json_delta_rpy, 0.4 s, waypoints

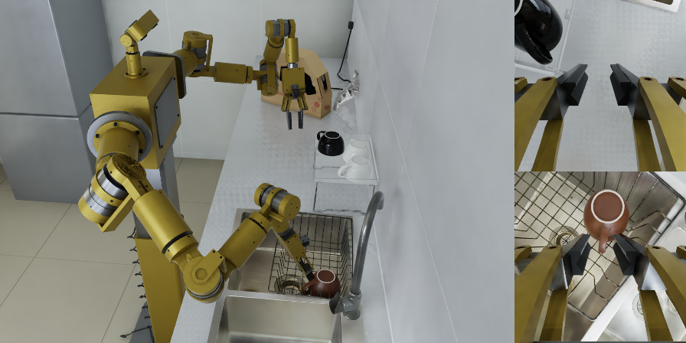R 509 -306 40, 33 21 -92, 56 -83 1, 31. L 446 313 206, 10 -36 -93, -97 -26 0, 31. Camera 465 -1313 1093, -9 82 -56, 99 10 0

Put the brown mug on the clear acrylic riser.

{"right": {"position": {"x": 2.0, "y": 0.8, "z": -68.9}, "rotation": {"roll": 0.1, "pitch": 0.0, "yaw": -1.1}, "grip": 0.36}, "left": {"position": {"x": -0.2, "y": 0.0, "z": -0.4}, "rotation": {"roll": 0.0, "pitch": 0.0, "yaw": -0.1}, "grip": 0.36}}
